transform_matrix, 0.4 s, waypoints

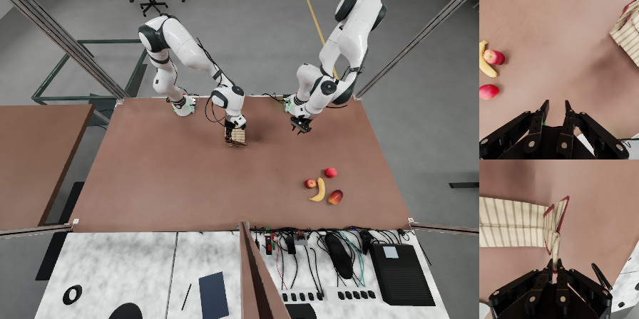R 394 -95 192, 24 -22 -95, 97 11 22, 12. L 374 384 243, 0 0 -100, -70 -72 0, 39. Camera 877 -12 1040, -35 1 -94, 1 100 0
right matrix: -0.060 0.968 0.242 0.394 0.969 0.114 -0.218 -0.095 -0.239 0.221 -0.945 0.192; gripper: 0.012
left matrix: 0.717 -0.697 -0.004 0.374 -0.697 -0.717 0.003 0.384 -0.005 0.001 -1.000 0.243; gripper: 0.039

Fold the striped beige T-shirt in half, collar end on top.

right matrix: 0.003 0.946 0.324 0.328 0.971 0.074 -0.226 -0.112 -0.237 0.315 -0.919 0.221; gripper: 0.000
left matrix: 0.717 -0.697 -0.005 0.374 -0.697 -0.717 0.004 0.384 -0.006 0.001 -1.000 0.243; gripper: 0.038
